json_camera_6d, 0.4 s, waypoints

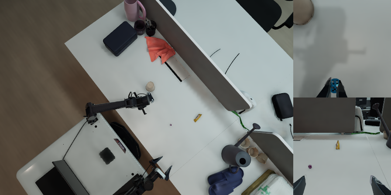R 134 445 1174, 71 -69 14, 70 71 -6, 88. L -30 41 1246, 24 1 97, 44 89 -12, 10. Camera 1383, 0 -15 -99
{"right": {"position": [0.134, 0.445, 1.174], "rotation": [0.059, -0.143, -0.988, 0.703, 0.709, -0.060], "gripper": 0.088}, "left": {"position": [-0.030, 0.041, 1.246], "rotation": [0.865, -0.457, -0.207, 0.442, 0.889, -0.117], "gripper": 0.010}}

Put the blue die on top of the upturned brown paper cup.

{"right": {"position": [0.134, 0.445, 1.174], "rotation": [0.059, -0.143, -0.988, 0.702, 0.709, -0.060], "gripper": 0.088}, "left": {"position": [-0.001, -0.054, 1.245], "rotation": [0.829, -0.490, -0.268, 0.474, 0.871, -0.126], "gripper": 0.003}}
